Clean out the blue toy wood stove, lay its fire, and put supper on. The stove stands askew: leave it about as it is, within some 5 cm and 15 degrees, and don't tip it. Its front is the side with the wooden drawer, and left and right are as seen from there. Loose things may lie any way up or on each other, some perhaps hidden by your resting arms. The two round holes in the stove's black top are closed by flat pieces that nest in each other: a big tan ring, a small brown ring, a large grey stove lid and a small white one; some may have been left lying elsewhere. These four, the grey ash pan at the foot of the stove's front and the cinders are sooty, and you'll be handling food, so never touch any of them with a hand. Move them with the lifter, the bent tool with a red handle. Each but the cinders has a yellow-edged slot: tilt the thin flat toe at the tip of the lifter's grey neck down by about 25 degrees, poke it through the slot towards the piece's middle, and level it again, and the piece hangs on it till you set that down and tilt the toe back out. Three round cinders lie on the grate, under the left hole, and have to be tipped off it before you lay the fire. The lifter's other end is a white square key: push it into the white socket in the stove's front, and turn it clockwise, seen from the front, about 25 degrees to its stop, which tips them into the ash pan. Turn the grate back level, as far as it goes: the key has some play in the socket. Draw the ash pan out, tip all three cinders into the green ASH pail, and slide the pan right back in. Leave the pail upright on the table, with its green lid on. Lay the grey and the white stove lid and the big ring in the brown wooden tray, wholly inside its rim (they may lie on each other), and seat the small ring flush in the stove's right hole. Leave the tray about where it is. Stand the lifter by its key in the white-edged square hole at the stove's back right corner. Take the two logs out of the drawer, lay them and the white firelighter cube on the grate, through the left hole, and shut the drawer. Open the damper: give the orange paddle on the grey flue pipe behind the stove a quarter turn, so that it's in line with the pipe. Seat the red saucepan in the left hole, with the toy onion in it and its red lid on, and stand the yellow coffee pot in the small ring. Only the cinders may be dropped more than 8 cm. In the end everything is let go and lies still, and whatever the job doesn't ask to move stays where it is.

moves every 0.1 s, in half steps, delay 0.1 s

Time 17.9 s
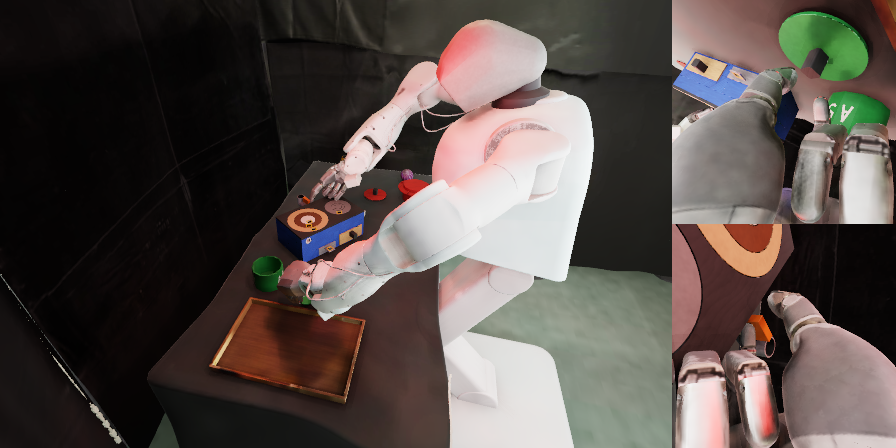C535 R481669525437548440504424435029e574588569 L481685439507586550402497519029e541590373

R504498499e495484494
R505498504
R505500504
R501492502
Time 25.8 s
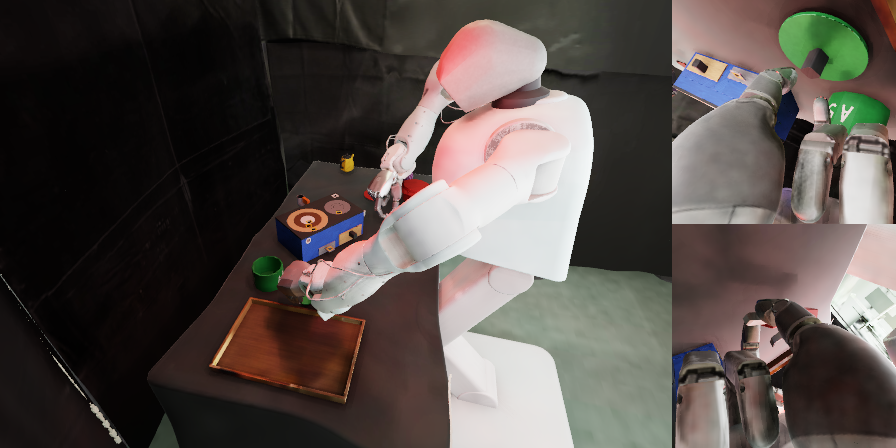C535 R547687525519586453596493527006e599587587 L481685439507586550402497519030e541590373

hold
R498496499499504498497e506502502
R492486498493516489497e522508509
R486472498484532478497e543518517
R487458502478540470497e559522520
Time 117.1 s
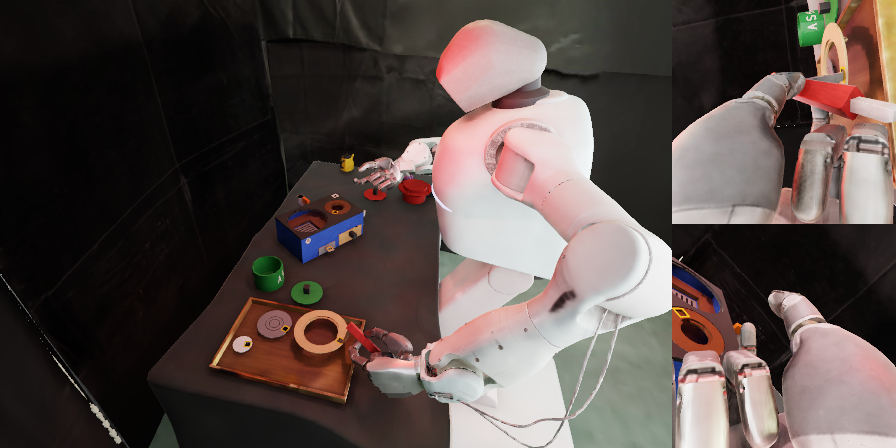C535 R520649529418477448529404496029e647641566 L518675384457521588437563455014e600590347

hold
hold
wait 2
L500510500
L500518500
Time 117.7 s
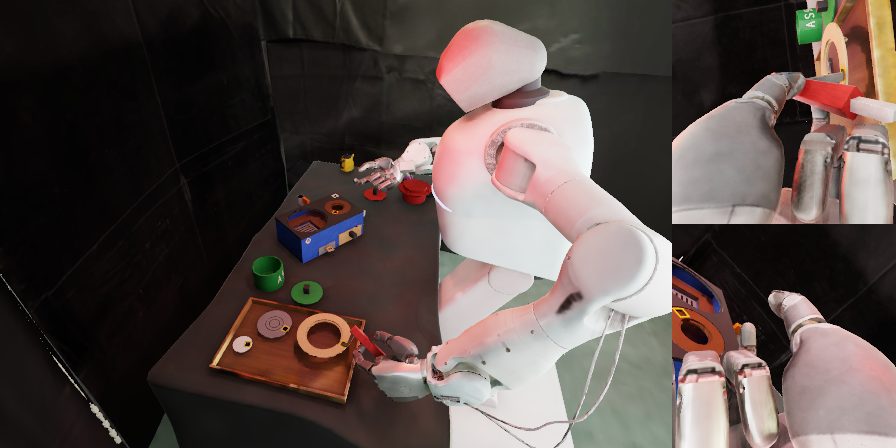C535 R520649529418477448529404496029e647641566 L519675382457521588437563454014e602590347

L498510499
L498510499e512518502
L499514498e514522502
L499512498
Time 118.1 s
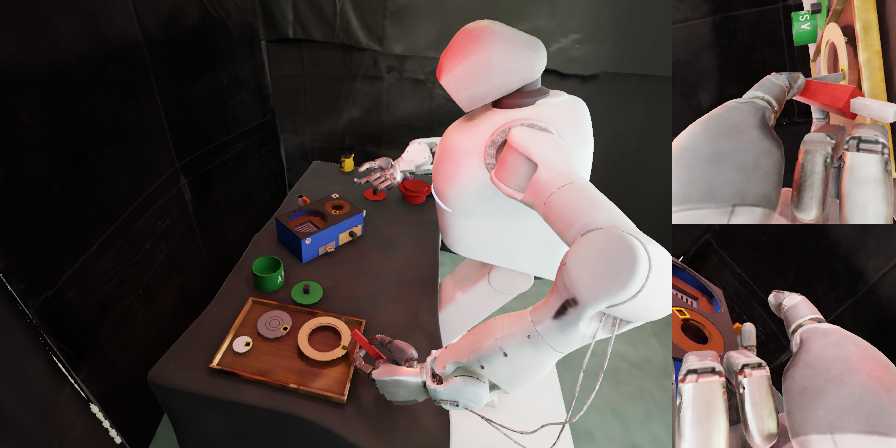C535 R520649529418477448529404496029e647641566 L519678382457521588437563454014e601593348

L498506499
L498504499
L500506500
L498506499e511514504
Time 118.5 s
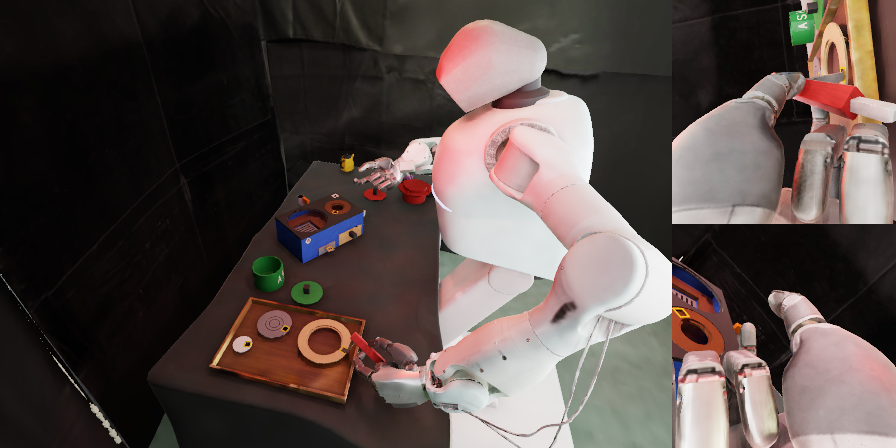C535 R520649529418477448529404496029e647641566 L520680382457521588437563454014e601594348

L498506499e513516504
L498500501497498495490
L495494503493498489490
L495494503491500487490
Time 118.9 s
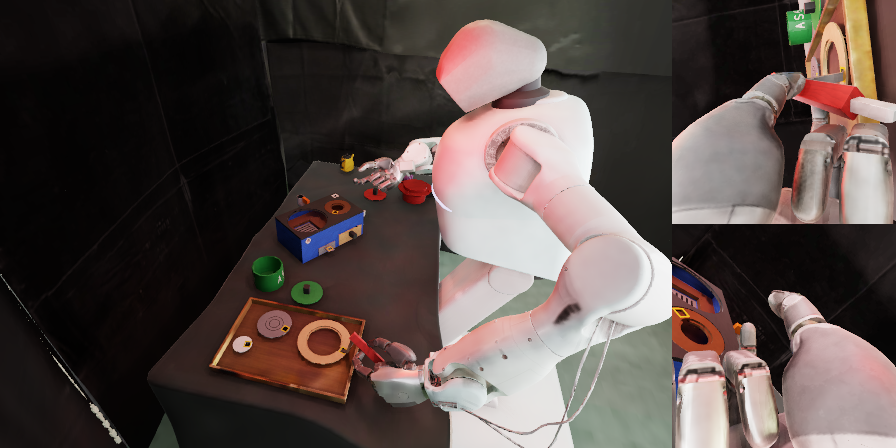C535 R520649529418477448529404496029e647641566 L519680383457523587439564453014e603595348

L495494503491500487490
L495494503491500487490
L495494503491500487490e486470498
L495494503491500487490e484468497
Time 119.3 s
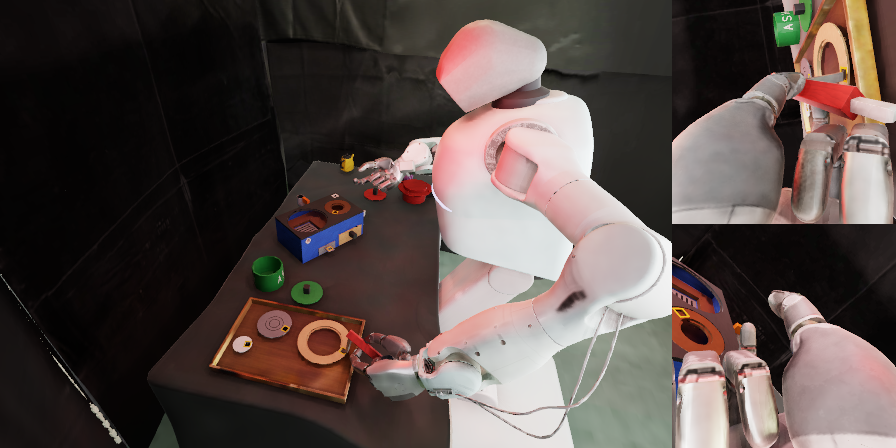C535 R520649529418477448529404496029e647641566 L517678383459533585445566449014e603590347

L497496503492500485490
L498498501496498493490
hold
hold
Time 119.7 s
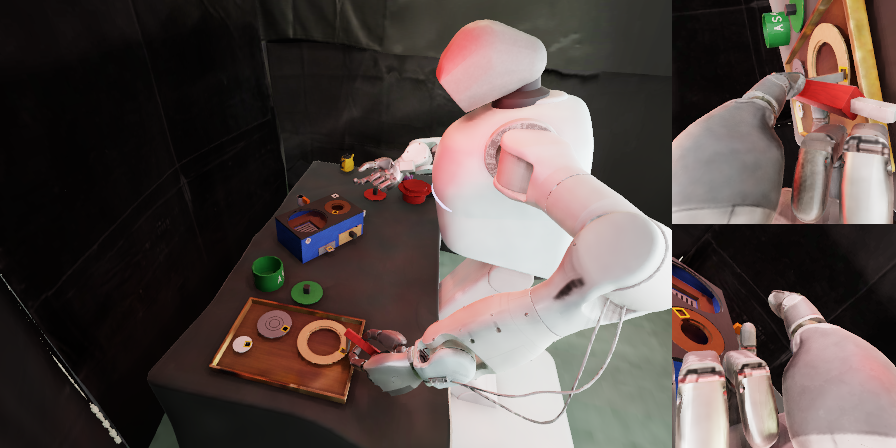C535 R520649529418477448529404496029e647641566 L517678384462539584450568446014e602586347

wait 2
L498496501495500494490
L495494503493500489490
L495496503493500488490
L495496503493500488490e487482500
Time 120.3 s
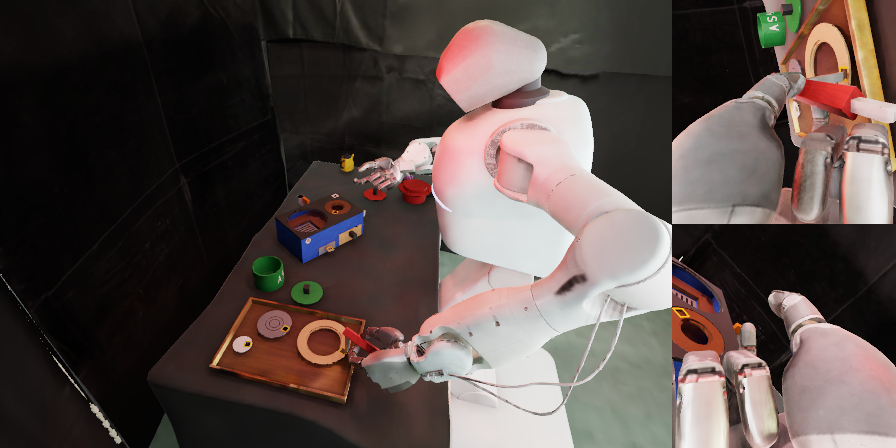C535 R520649529418477448529404496029e647641566 L516677384464544582454568443014e602585347

L495494503493500489490e485480500
L496496505491502487490
L494496505491502487490
L494494505493500489490
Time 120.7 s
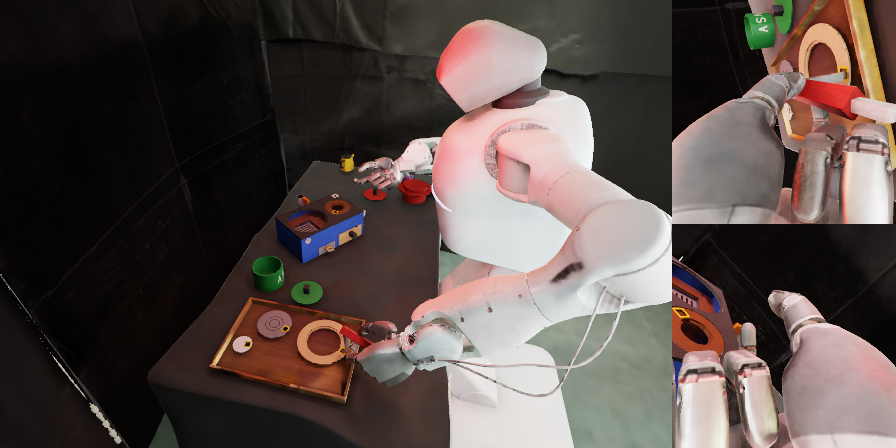C535 R520649529418477448529404496029e647641566 L514675385468551580460569440014e600582347

L498494501494500492490
L500496500495500494490
L500496500495500494490e491488501
L498494499495500494490e489486501
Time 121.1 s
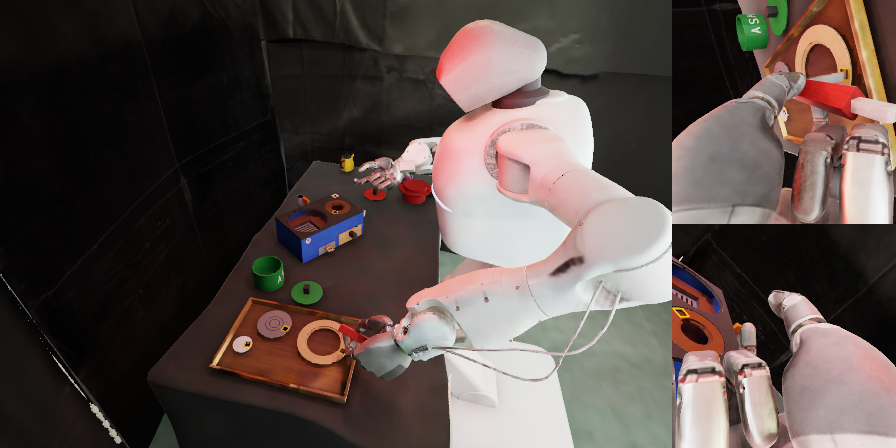C535 R520649529418477448529404496029e647641566 L514674386471556578464569437014e600581347

L504492499
L507488496502500501490
L508488494503500503490
L507488496503500505490
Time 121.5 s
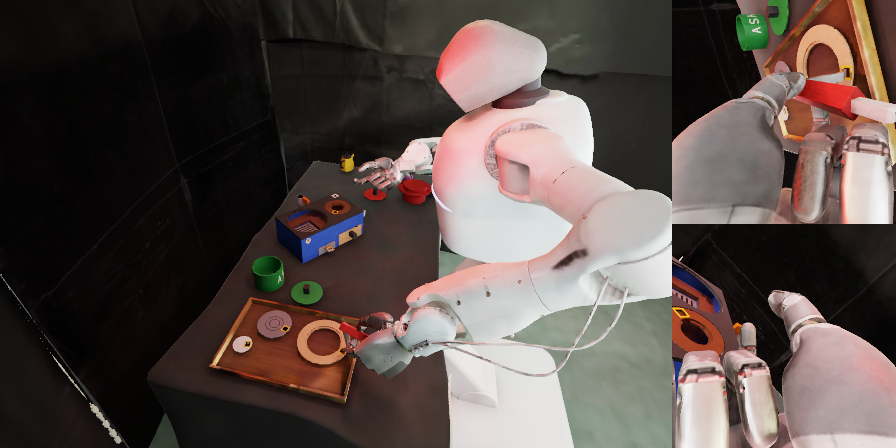C535 R520649529418477448529404496029e647641566 L514672385472557577465569437014e601579348

L507488496
L508488494503500503490e503482503
L503494497e498486501
hold
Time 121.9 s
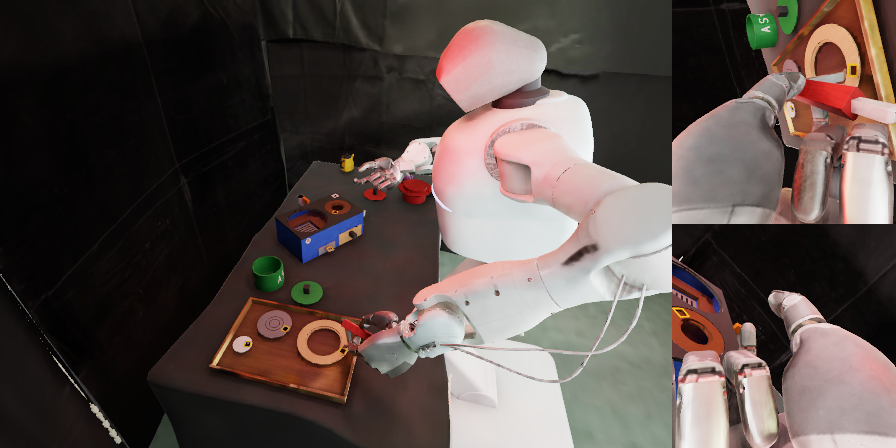C535 R520649529418477448529404496029e647641566 L516669384470554579462569438014e603577348

hold
hold
L487500517498502499490e488506498
L454494563498506499490e456524495
L423482615500510500490e422538495
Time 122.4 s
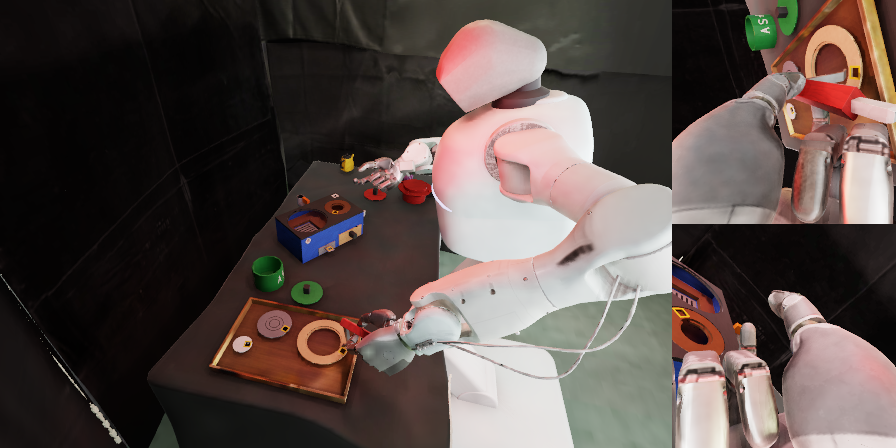C535 R520649529418477448529404496029e647641566 L513669388471555578462569438014e600578348

L416470639502512501490e405540502
L431464630500512500490e409530510
L460470588500508500490e440516511
L487488536e477506506
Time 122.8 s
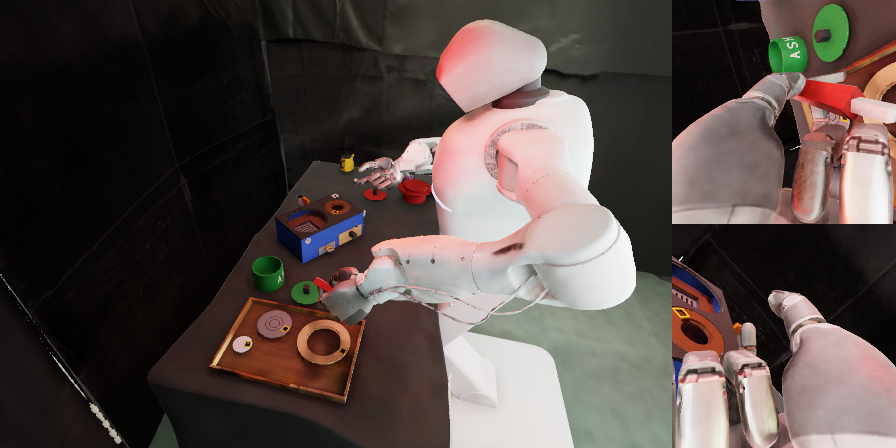C535 R520649529418477448529404496029e647641566 L498663414477555580458569441014e583584348

L498498506
hold
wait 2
L498502508e491502501
L492506533498504499490e469504507
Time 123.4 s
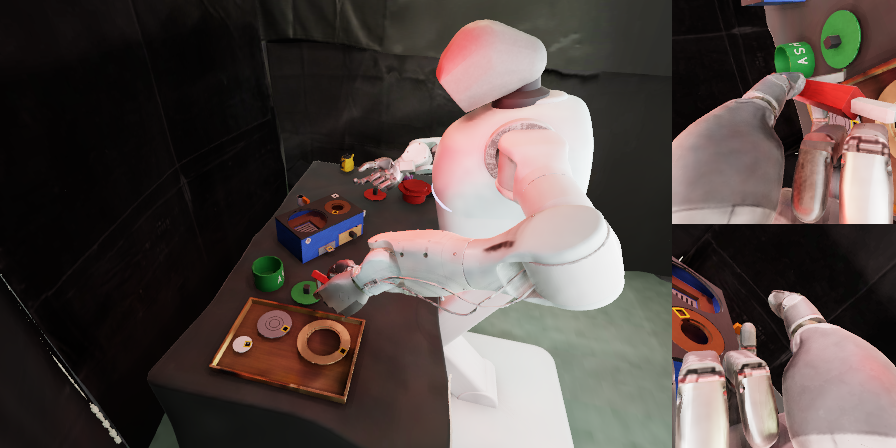C535 R520649529418477448529404496029e647641566 L497662417478555581457569441014e579585349

L486512565498510499490e440510517
L486518594497512497490e418516529
L492522617497514497490e404520542
L498518635498516499490e397522556
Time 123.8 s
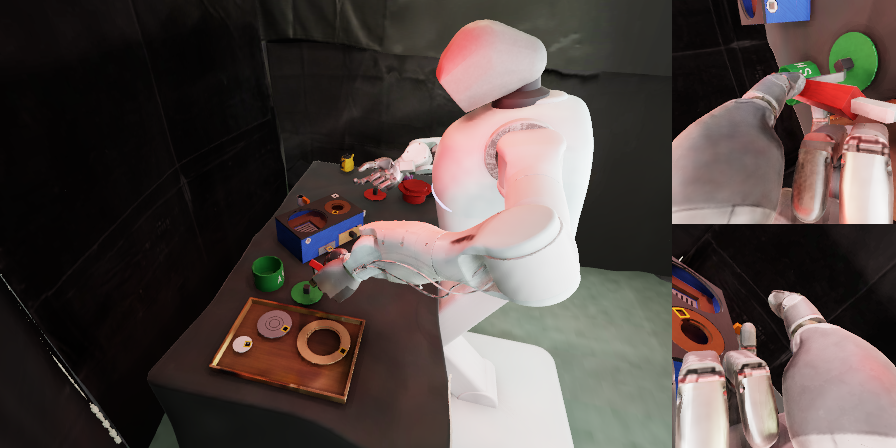C535 R520649529418477448529404496029e647641566 L494665433484557581454568443014e567588354

L508516645498516499490e400524568
L523516645499516498490e408526576
L532512633499514498490e422524577
L536510615501512498490e439520571
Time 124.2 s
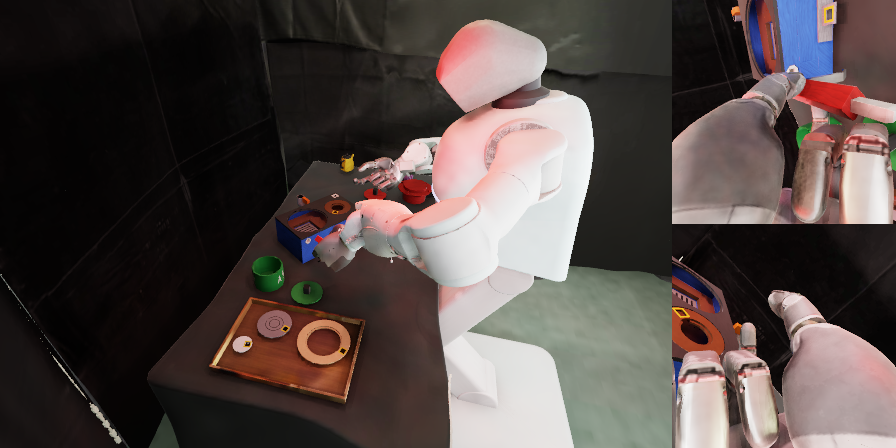C535 R520649529418477448529404496029e647641566 L496669463493558581449568447014e547593368

L531508589501508498490e455516557
L520504550e477510535
L509500517e492504512
L503500503
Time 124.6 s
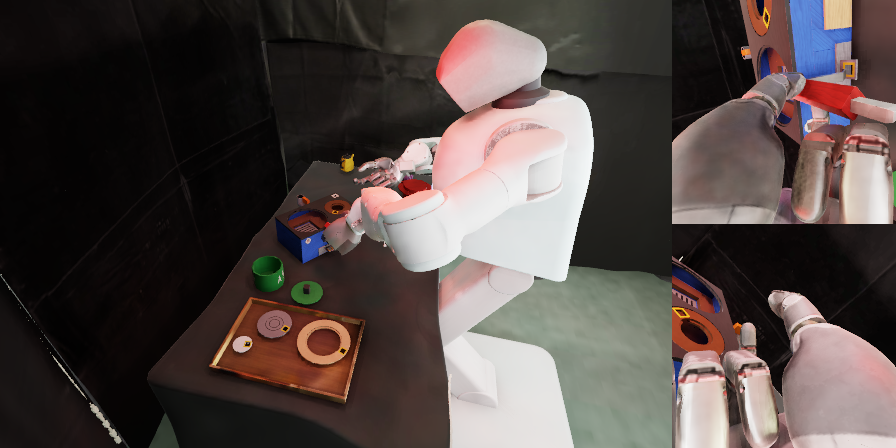C535 R520649529418477448529404496029e647641566 L502670478498558581447568450014e538596379

hold
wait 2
L500506500
L500510500500502500490
L499508502
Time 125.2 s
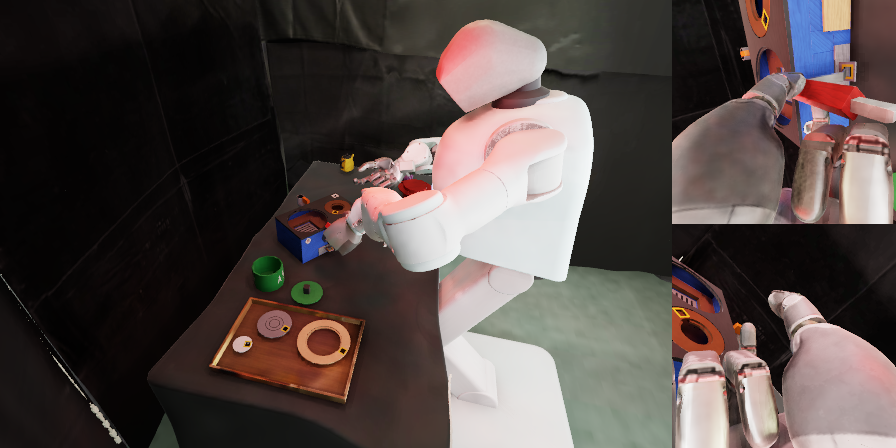C535 R520649529418477448529404496029e647641566 L502670478498558581447568450014e538596379

L500508500e490484512
L500508500e488480513
L497502503
L499506502
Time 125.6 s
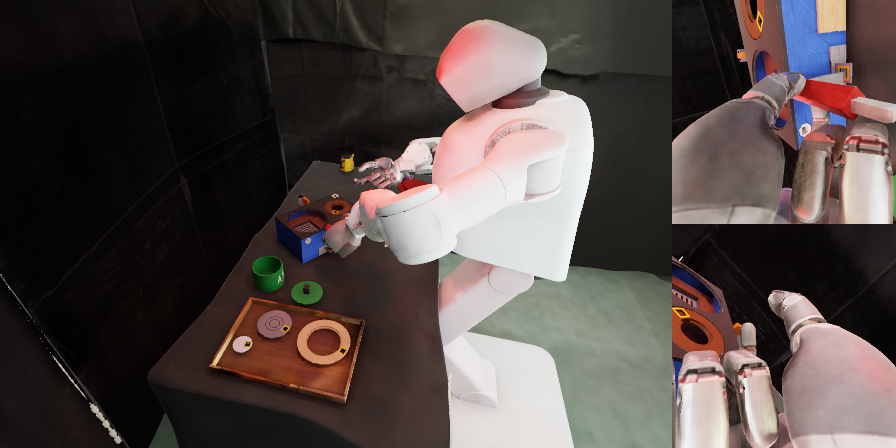C535 R520649529418477448529404496029e647641566 L502672478498558581447568450014e536594381

L498508501
L501508498505500504490
L505506497510500507490e504504495
L504508493510500509490e507506492
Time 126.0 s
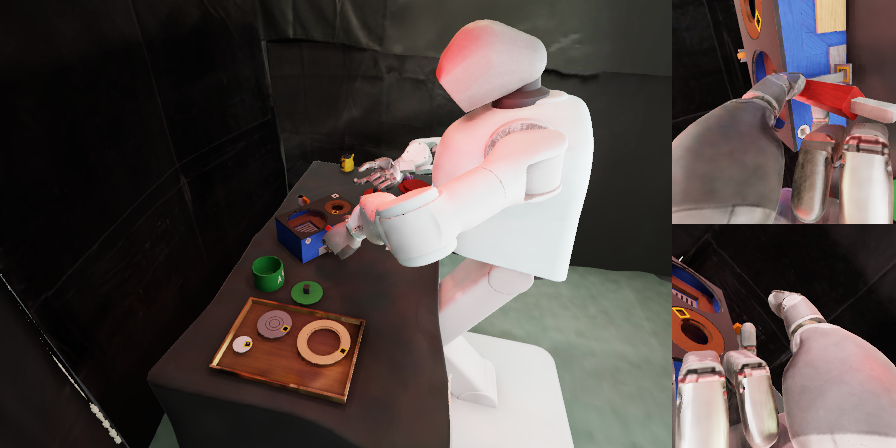C535 R520649529418477448529404496029e647641566 L502674478497556583445569452014e537596380

L502504494510500509490
L504508493512500510490
L506508494514500510490
L504506495507500504490
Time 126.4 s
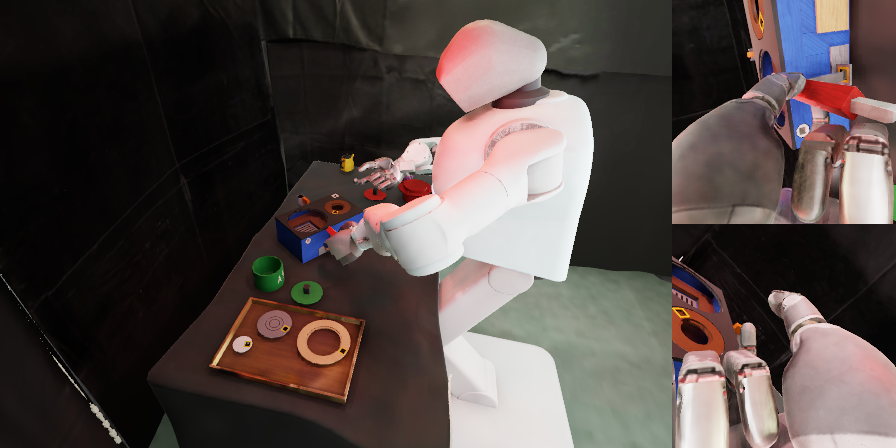C535 R520649529418477448529404496029e647641566 L503675477493548588440568458014e539598378

L504504495505500504490
L504504495510500507490
L504506495508500507490
L504506495506500506490
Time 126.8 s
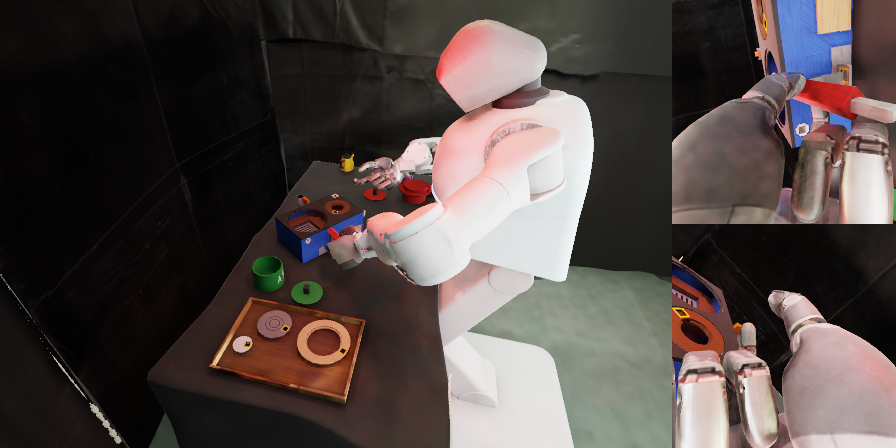C535 R520649529418477448529404496029e647641566 L504676476491542590437568462014e541602376

L504504495508500507490
L504506495508500507490
L504506495506500506490
L504506495509500505490
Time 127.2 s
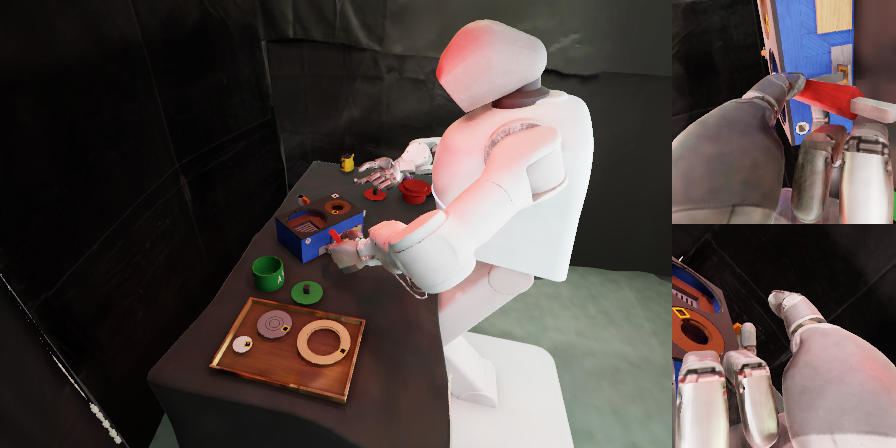C535 R520649529418477448529404496029e647641566 L504677476489536593433566466014e543604375

L502504494507500504490
L504506495505500506490
L503506497508500507490
L503504497507500504490
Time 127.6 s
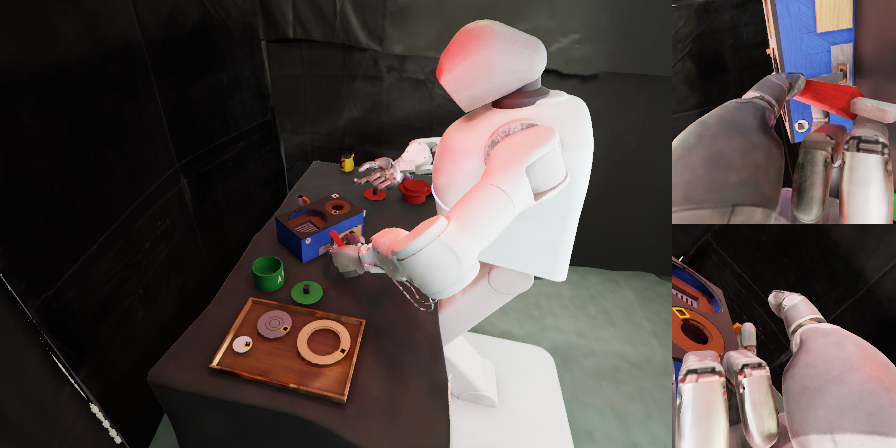C535 R520649529418477448529404496029e647641566 L505678474488530594430565470014e545607374

L503504497507500504490
L503506497508500507490
L503506497506500506490
hold
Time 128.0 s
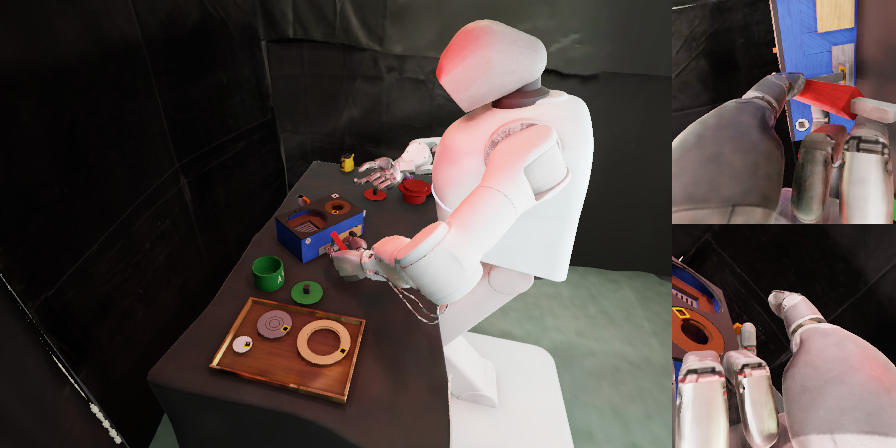C535 R520649529418477448529404496029e647641566 L505679474486525596428564474014e546609374

hold
hold
hold
L503500497
L506500494
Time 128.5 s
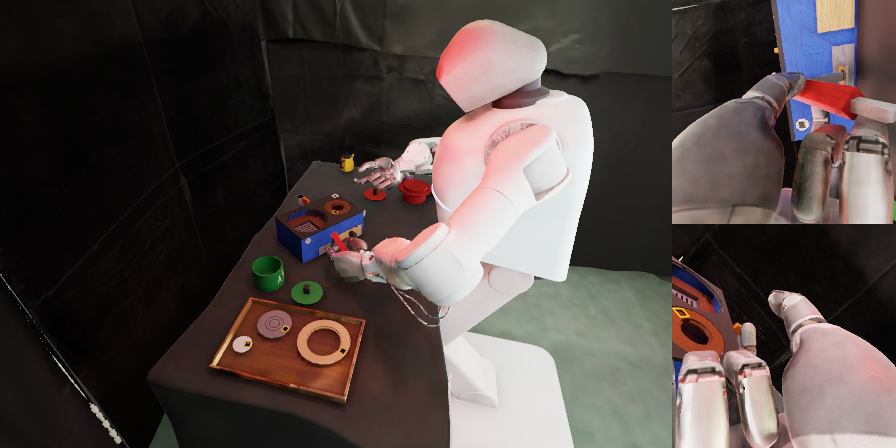C535 R520649529418477448529404496030e647641566 L506679474486524596427563474014e547610373

L507502492502498501490
L507502490
L511502485
L517502480
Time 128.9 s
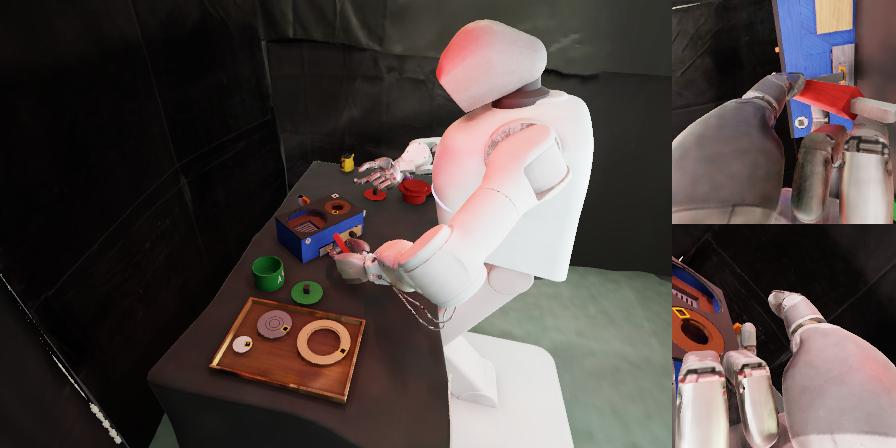C535 R520649529418477448529404496030e647641566 L507679472485523596427564474014e548610372

L513500483e520504483
L512500483e522504482
L517502478
L513500485
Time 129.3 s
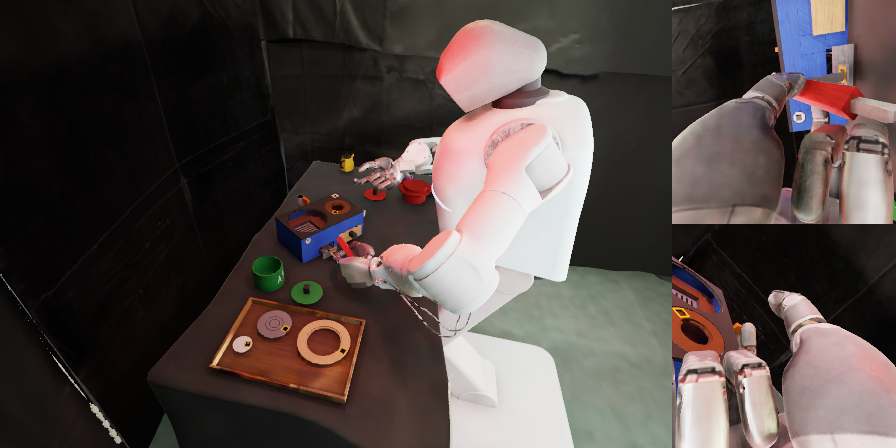C535 R520649529418477448529404496030e647641566 L510679468485523596427564474014e552610369

L511500485
L515500479
L513500485
L513500485
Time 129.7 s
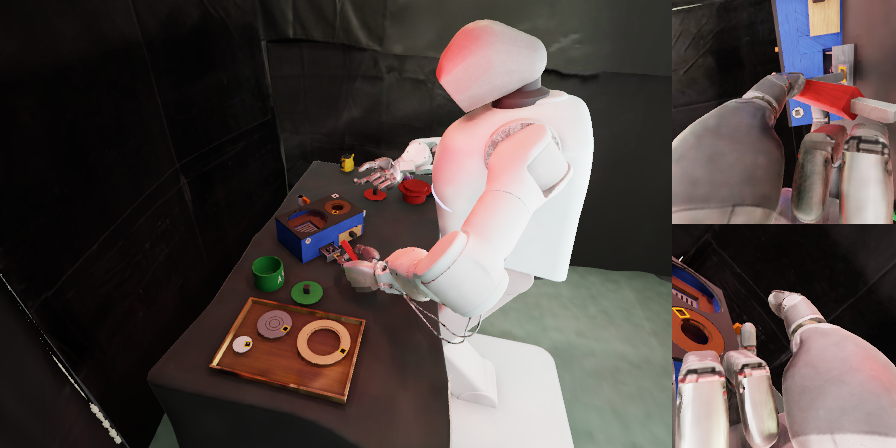C535 R520649529418477448529404496030e647641566 L513679464485523596427564474014e554609366

L515500479e524500482
L511500485e524502484
L513502483
L517500480
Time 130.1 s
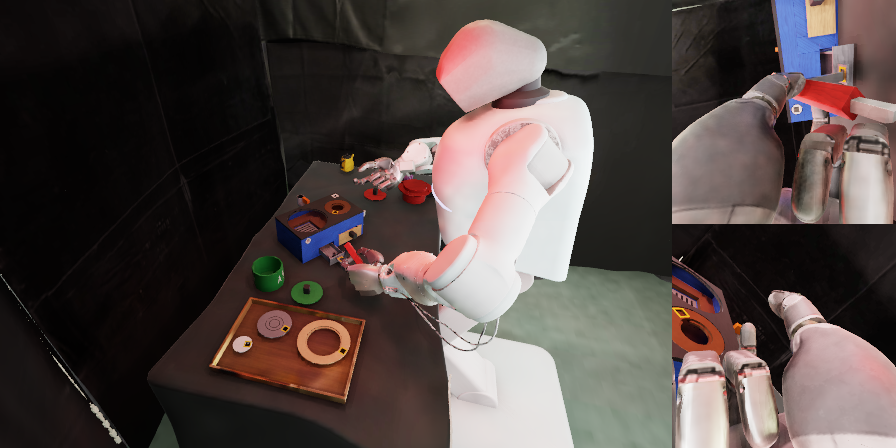C535 R520649529418477448529404496030e647641566 L516679461485523596427564474014e558608363

L513500483
L513500485
L517500480
L513500485
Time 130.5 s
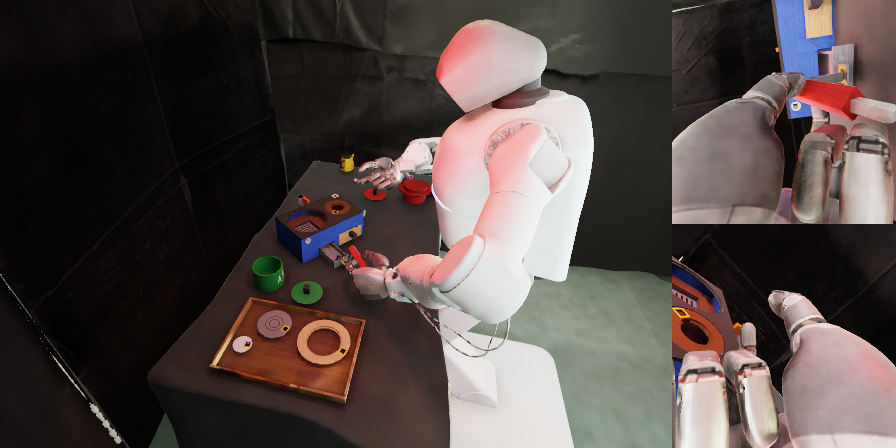C535 R520649529418477448529404496030e647641566 L519679457485523596427564474014e560607361

L511500485
L515498479e521496486
L513500485e521498487
L513504485
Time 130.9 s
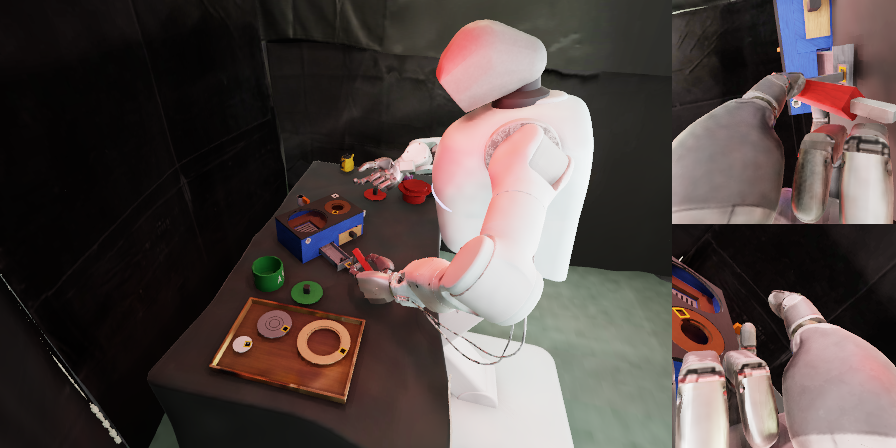C535 R520649529418477448529404496030e647641566 L522679454485522596427563474014e563605359

L513500483
L513500483
L509500492
L507498492
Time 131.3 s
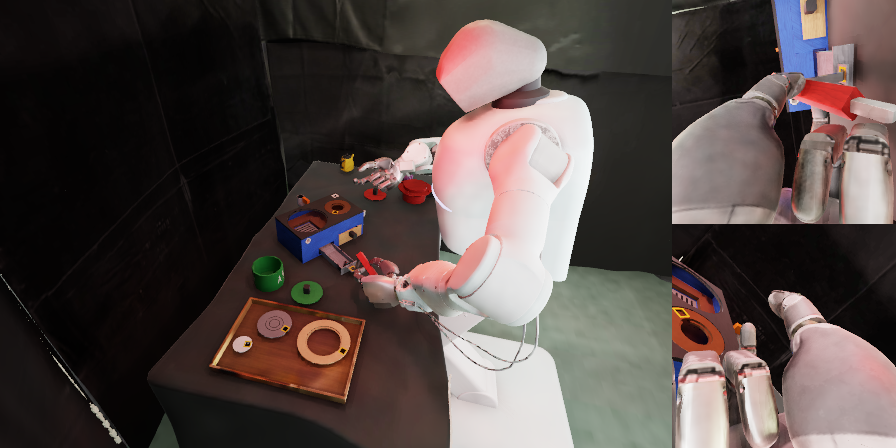C535 R520649529418477448529404496030e647641566 L524679450485523596427564474014e565604357

L510498488
L510500488
L509500490
L507500492
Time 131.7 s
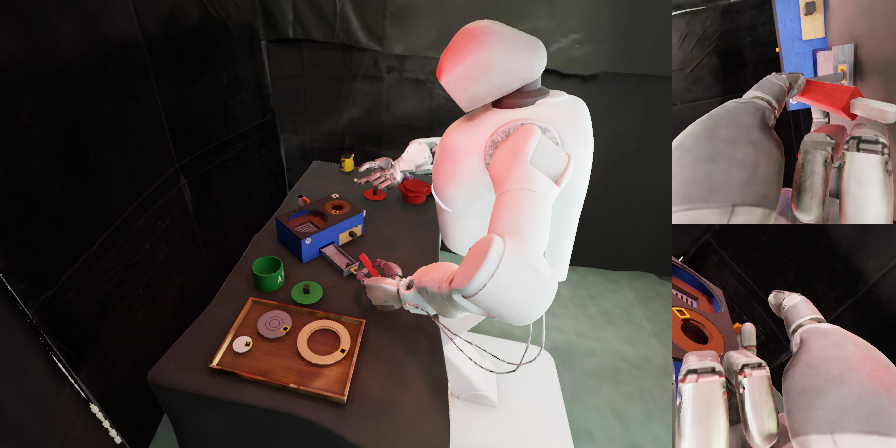C535 R520649529418477448529404496030e647641566 L526679448485523596427564474014e566603356

L506500494503500503490e514506494
L506500494506500506490e516508496
L508504494
L504500495503500503490
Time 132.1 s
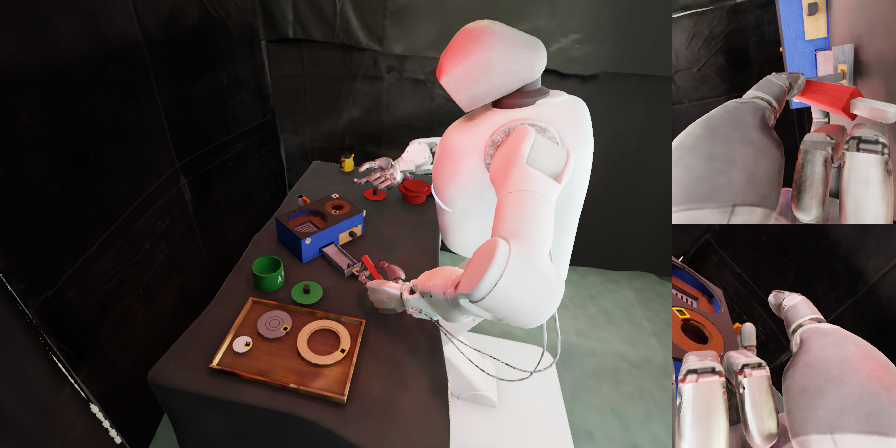C535 R520649529418477448529404496030e647641566 L527679447485520597426562476014e568603355

L504498495
L506500495504500501490
L506494494507502504490
L506490494510502509490
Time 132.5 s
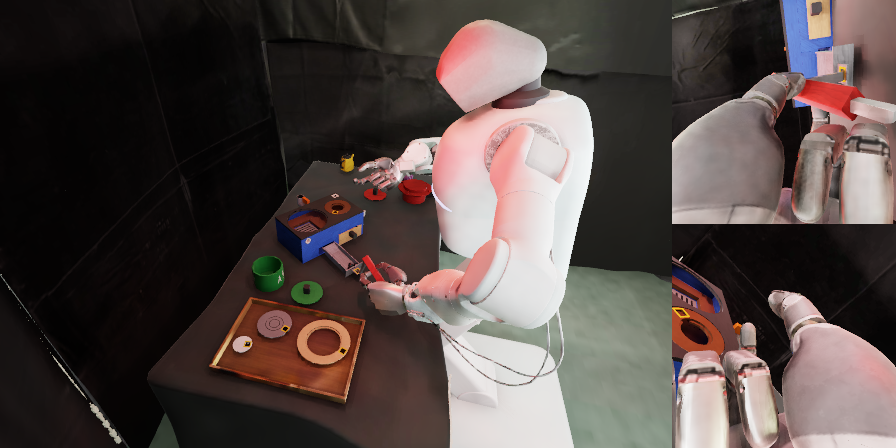C535 R520649529418477448529404496030e647641566 L528679446485516597424561478014e569604355

L504488493510500509490e531516493
L508490494510500507490
L510500495
L507504498
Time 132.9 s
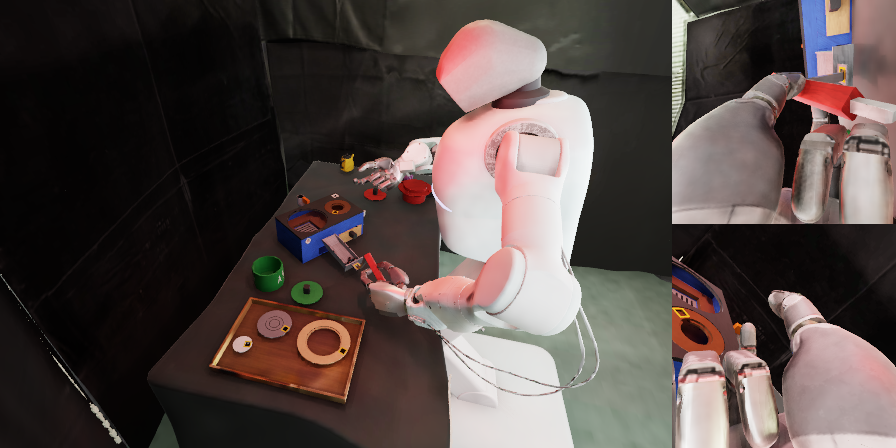C535 R520649529418477448529404496030e647641566 L529676444484508598420558482014e574606354

hold
hold
L493498496e498494499
L473496477498504499490e493480496
L449490453498508499490e489462495
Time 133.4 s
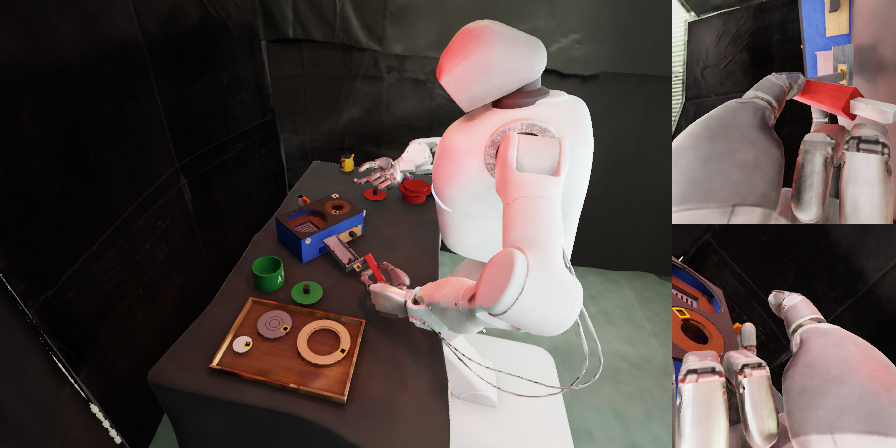C535 R520649529418477448529404496030e647641566 L528676443485508599420558483014e575605354

L431480433498510499490e488450492
L419464417496510499490e490440491
L416448405496508499490e497436491
L422438405498506499490e504440493
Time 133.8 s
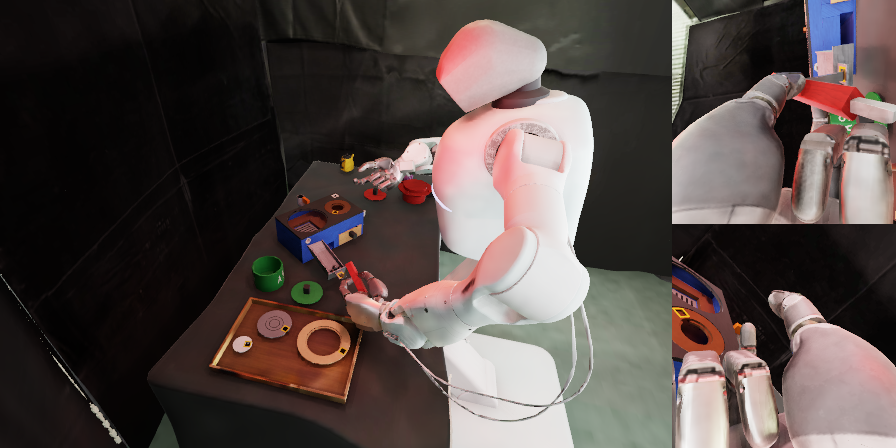C535 R520649529418477448529404496030e647641566 L513670428493510599420559488014e573595352

L436434416e508448494
L452442431500502500490e509460497
L472462456e507476498
L490486484e502490499
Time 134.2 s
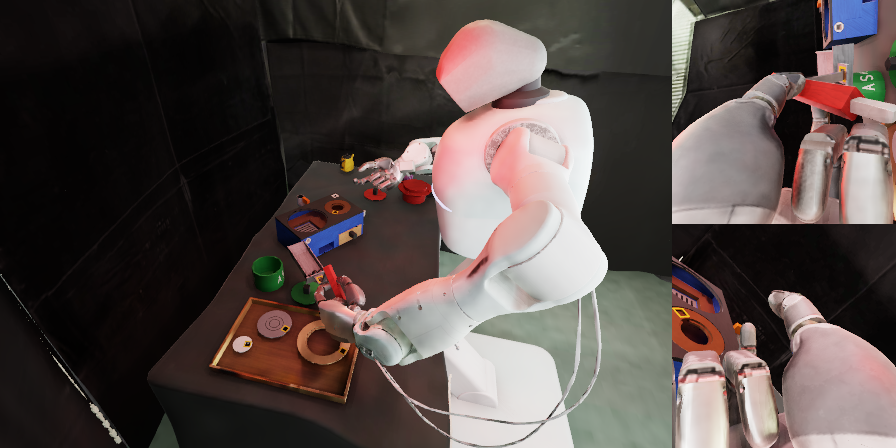C535 R520649529418477448529404496030e647641566 L501658411496510599420559491013e574585351

L499498498
hold
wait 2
L490504497e498508501
L469516493499502502490e491530503
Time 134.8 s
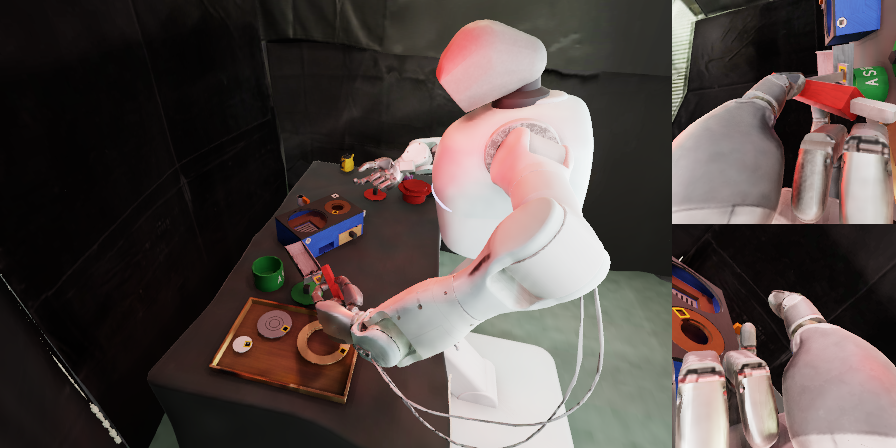C535 R520649529418477448529404496030e647641566 L499657410496510599420559490013e573585351

L447530488e481556509
L435538486e476568516
L436540489e475570520
L450534493501502498490e479558521
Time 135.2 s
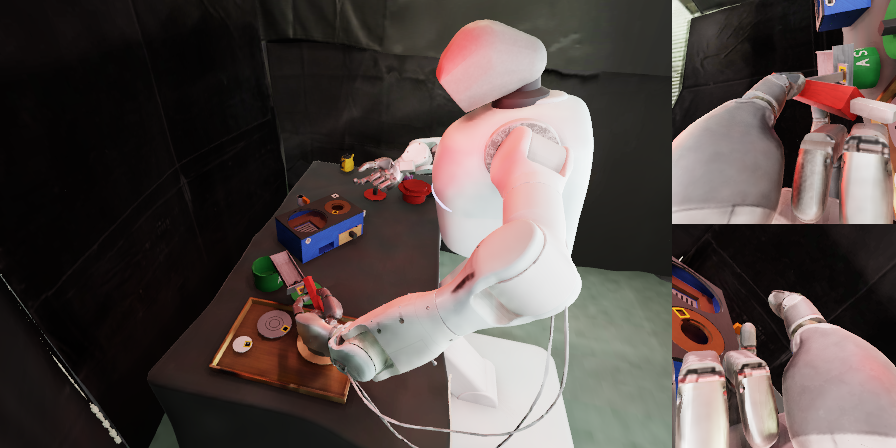C535 R520649529418477448529404496030e647641566 L488664406496511599420559491013e570596353

L470522497e485536514
L489508501e494512505
hold
hold
